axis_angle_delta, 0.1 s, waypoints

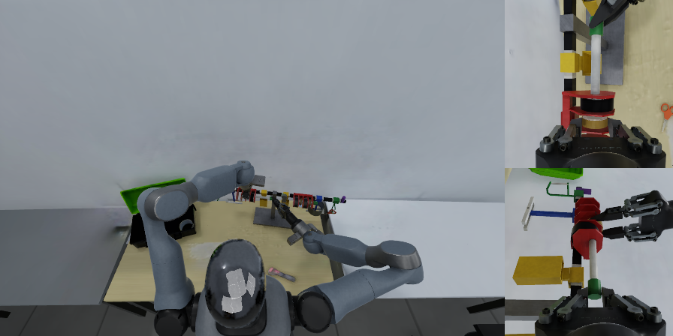R 525 -135 299, 81 59 7, -9 0 100, 18. L 544 -3 311, 29 -2 -96, -94 15 -29, 35. Camera -111 -51 1242, 68 2 -74, 0 -100 -3

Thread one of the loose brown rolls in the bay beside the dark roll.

right position: 0.1 1.1 -0.1; rotation: -0.95 -0.29 -0.09 0.8; gripper: 0.0
left position: 0.1 0.0 0.0; rotation: -0.45 0.89 0.03 0.2; gripper: 0.0
